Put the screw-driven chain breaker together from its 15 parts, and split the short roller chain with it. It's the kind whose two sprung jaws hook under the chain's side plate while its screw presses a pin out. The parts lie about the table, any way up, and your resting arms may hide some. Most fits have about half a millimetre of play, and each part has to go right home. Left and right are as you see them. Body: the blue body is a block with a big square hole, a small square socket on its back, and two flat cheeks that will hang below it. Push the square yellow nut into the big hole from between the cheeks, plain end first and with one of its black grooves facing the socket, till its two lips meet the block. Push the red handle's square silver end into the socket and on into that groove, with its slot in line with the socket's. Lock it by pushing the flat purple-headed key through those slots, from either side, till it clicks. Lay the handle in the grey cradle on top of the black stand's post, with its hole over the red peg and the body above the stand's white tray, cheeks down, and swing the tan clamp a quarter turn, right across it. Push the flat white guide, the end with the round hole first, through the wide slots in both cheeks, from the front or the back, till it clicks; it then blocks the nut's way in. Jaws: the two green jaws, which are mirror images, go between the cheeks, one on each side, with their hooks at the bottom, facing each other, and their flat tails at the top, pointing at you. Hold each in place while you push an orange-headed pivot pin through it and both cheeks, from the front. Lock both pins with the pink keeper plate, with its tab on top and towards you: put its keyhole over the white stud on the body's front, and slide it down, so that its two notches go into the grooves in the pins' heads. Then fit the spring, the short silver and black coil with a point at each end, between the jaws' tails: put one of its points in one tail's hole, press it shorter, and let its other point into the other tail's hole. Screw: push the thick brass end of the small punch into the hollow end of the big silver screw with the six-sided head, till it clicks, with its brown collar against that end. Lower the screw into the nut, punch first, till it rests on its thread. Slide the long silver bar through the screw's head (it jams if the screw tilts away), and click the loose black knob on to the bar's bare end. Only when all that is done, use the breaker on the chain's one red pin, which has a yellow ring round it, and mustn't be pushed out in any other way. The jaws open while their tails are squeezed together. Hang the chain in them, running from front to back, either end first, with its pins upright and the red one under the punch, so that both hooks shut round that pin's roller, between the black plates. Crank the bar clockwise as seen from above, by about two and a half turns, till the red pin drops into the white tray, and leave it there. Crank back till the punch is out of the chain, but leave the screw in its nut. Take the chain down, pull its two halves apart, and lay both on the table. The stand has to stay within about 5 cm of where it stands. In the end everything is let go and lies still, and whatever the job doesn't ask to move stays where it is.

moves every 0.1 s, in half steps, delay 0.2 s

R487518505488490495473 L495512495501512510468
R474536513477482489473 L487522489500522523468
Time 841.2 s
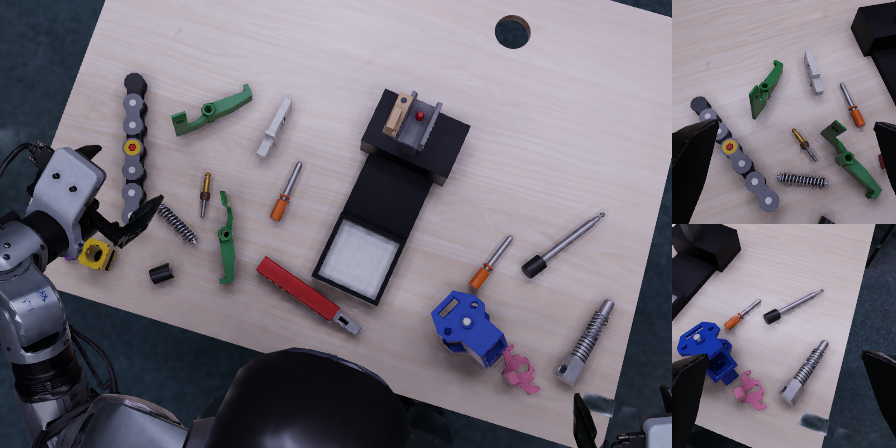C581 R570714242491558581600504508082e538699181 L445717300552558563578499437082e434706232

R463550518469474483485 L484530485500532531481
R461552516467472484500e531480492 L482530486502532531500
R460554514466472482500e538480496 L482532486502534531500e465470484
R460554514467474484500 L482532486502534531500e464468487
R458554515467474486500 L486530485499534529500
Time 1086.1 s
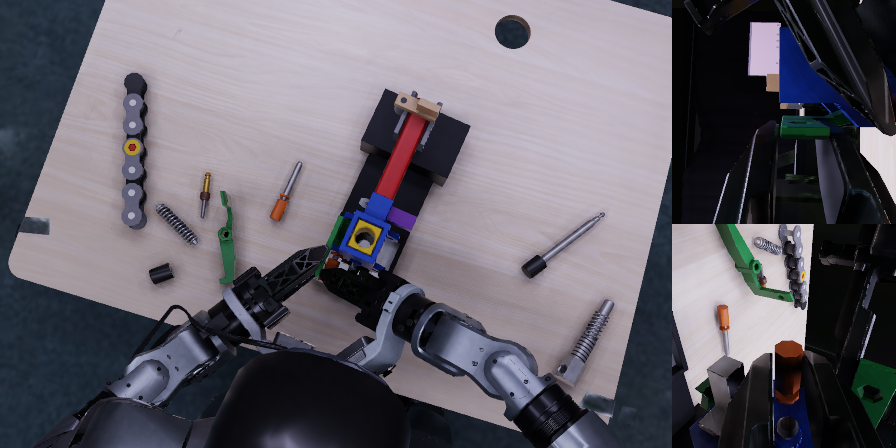C581 R496731274427552544451415519014e559693220 L497720280579499561501600501018e430702221

R504498507
R504498507
R504498507
R504498507
R504498507
R504498507502502500514 L500500500500498500514
R504498507502502500509 L500500500500498500509
R503498505500500500506 L500500500500500500507
R494498491499494502500 L498502500
R494498491 L496504501
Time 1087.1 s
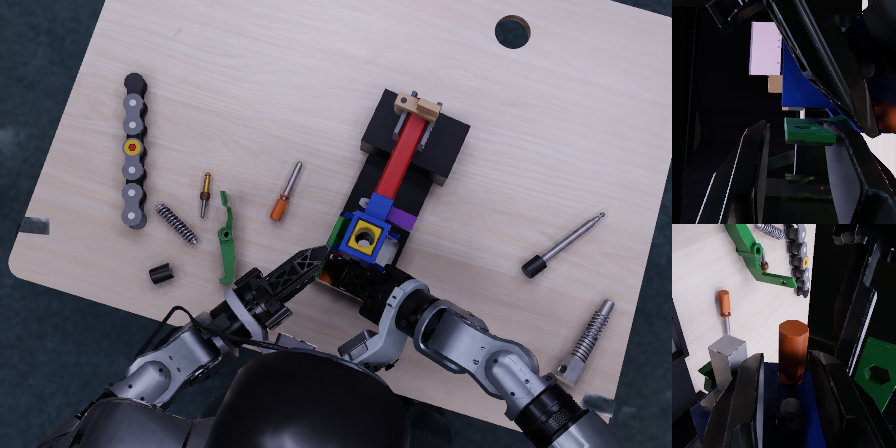C581 R497731276429553547450415520023e559693221 L497720279579498561502600500027e431702221

R492498492 L496502501
R492496492 L496502501
R492498492 L496502501
R492498492 L496502501
R490496492 L496502501
R490496492
R490498492
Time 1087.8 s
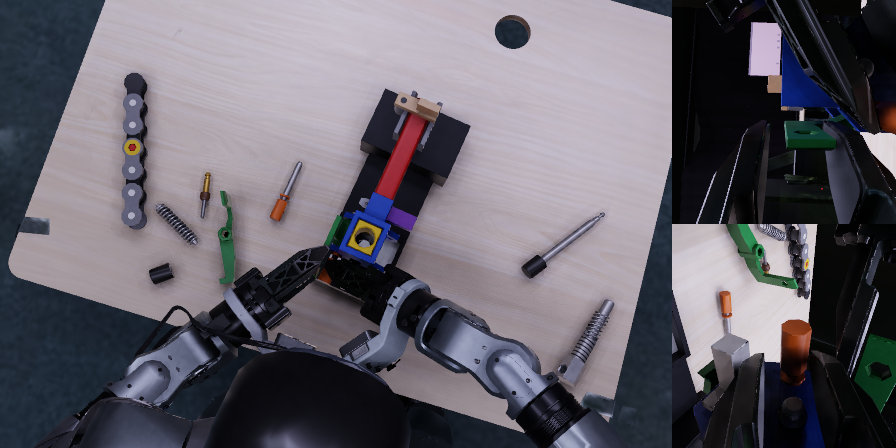C581 R498731276429553547450416520022e559693221 L497720279579498561502600500027e430702221

R490496492
R490496492
R492498492
R492498492
R490498492
R492498492
R492498492
R492498492
R492498492
R492498492
R492498494
R495498495
R495498497
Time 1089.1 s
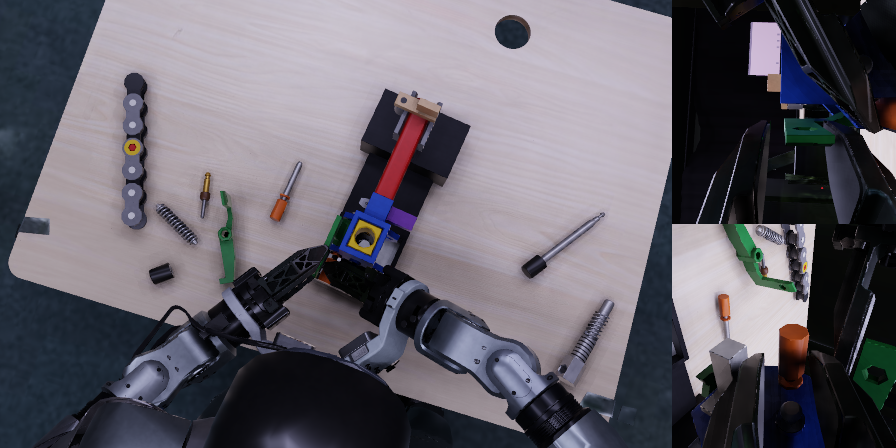C581 R497731276428553546450415519022e560693221 L497720279579499561501600500027e430702221

R496498499
hold
R498498499
R498498499
hold
R511490493 L500500500
R525482485 L502498501
R541468473
R547458465
R558462475495504497500
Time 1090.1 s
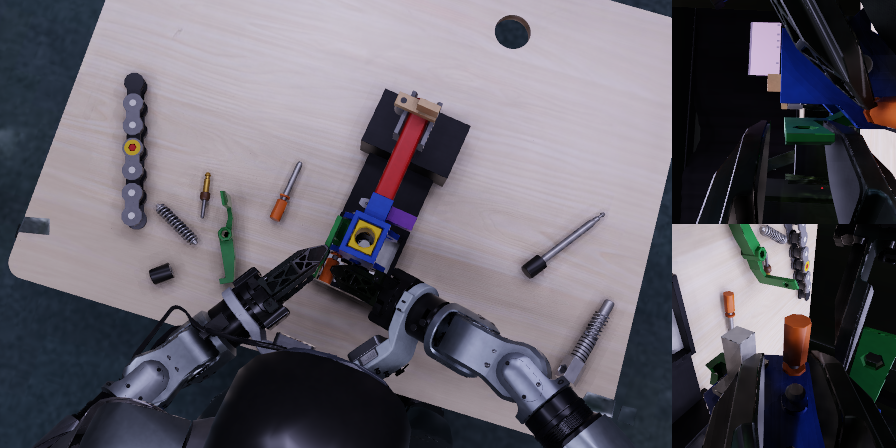C581 R501730274429553546450416520022e562691219 L497720279579499561501600500027e430702221

R563468486491508496500
R564480494488512495500
R568488493486514493500
R571492494485516491500
R579496494483518490500
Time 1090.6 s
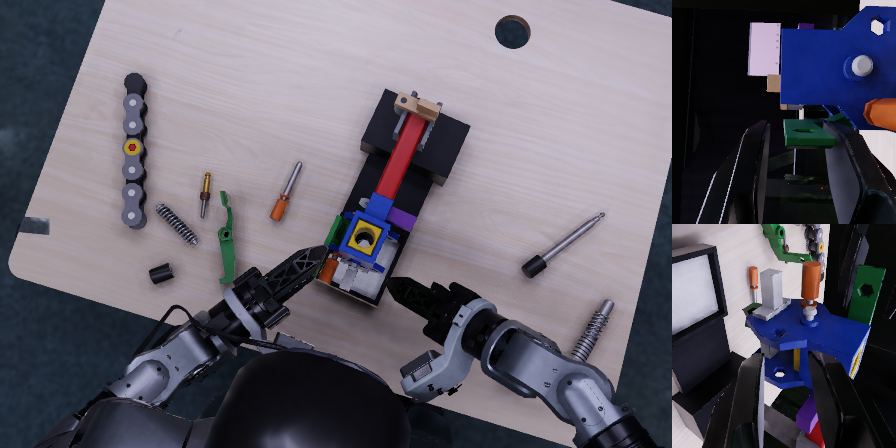C581 R516724270434559547447420527022e569680212 L497720279579499561501600500027e430702221

R553498497488512495500
R559500495488514495500 L492500494
R568498491488514493500 L484500487
R586496491487520489500 L478500485
R558496494490514494500 L483498492
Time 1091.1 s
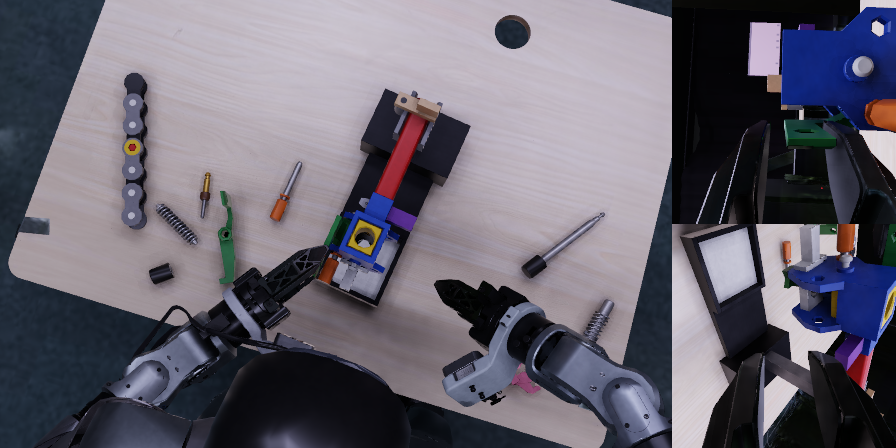C581 R530723269443568547445426540022e571672209 L497720279579499561501600500027e430701221

R558496492491514496500 L480498486
R569494489490516494500 L474500480
R587492486489520490500 L467502475
R562494491492514494500 L478498485
R559492489493514496500e499488488 L476504496492498500500
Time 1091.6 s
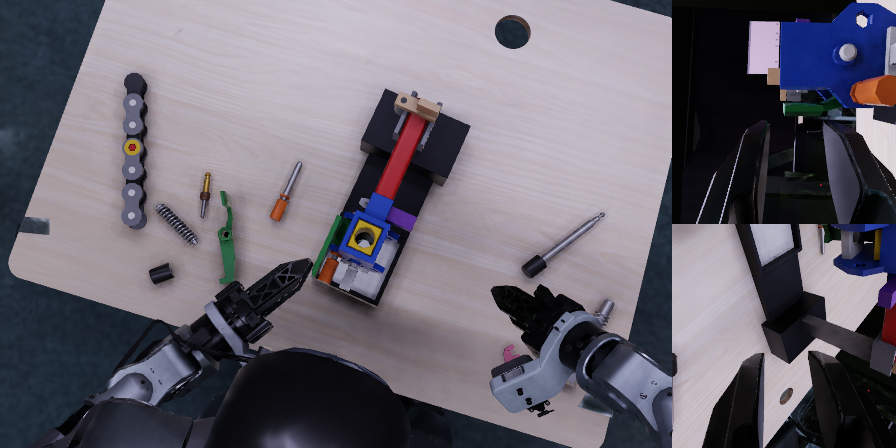C581 R544723267453575547446433552022e572665207 L492720275579499561501600500027e427698218

R570492484492516494500e499484486 L472512503482494501500
R580490484493518489500 L468518504476492502500
R574488490495516489500 L470522514468490504506
R567492487496516493500 L470526520462490505506
R547496490497510495500 L470528526458488504500
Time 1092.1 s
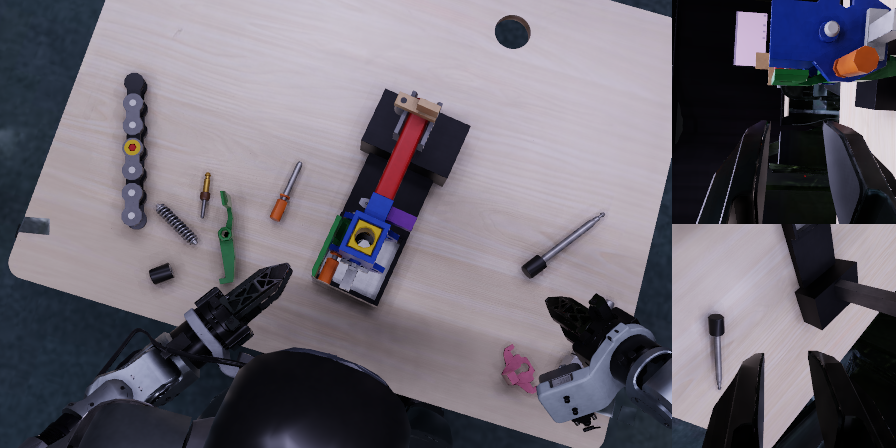C581 R558721263461579547449439561022e572661204 L486722275577506563500600491028e424694217

R530496495499506496500 L470530526455486503500
R514498497 L468528527455484503500
R512498499 L468528529456486505500
R512498499 L467528531456486505500
R512498499 L468528529456486505500
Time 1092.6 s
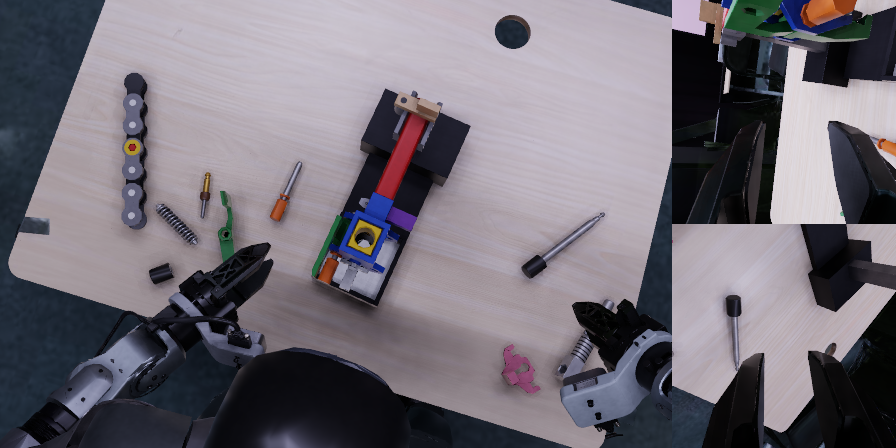C581 R563721262464581547451441564022e572659204 L480729280571529564498592460032e422692219

R510498499 L466530529456484505500
R510498499 L466530529458484504500
R510498499 L466530529458484504500
R512498499 L462532528456484507500
R512498499 L462532530454484507500
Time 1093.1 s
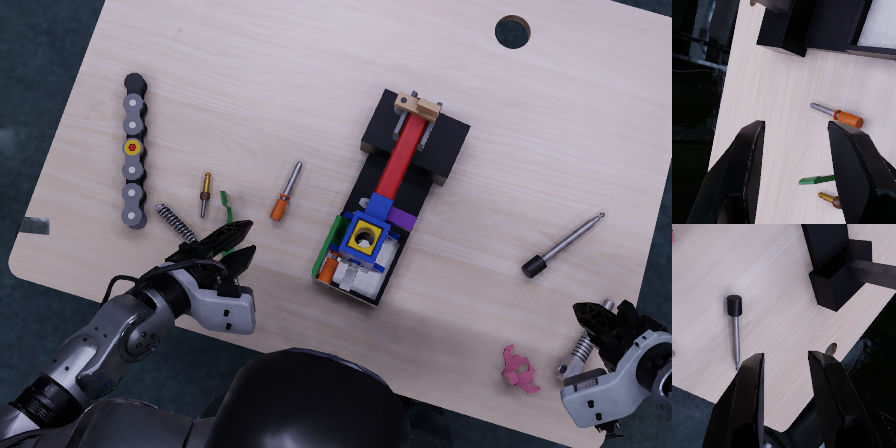C581 R563721262465581547450441564022e572659204 L475734286564551557500574433032e421692224

R512498499 L460532529454484507500
R510498499 L460532529454482507500
R510498499 L460532529454482507500
R510498499 L460532529456482507500
R512498499 L461530524459484508500
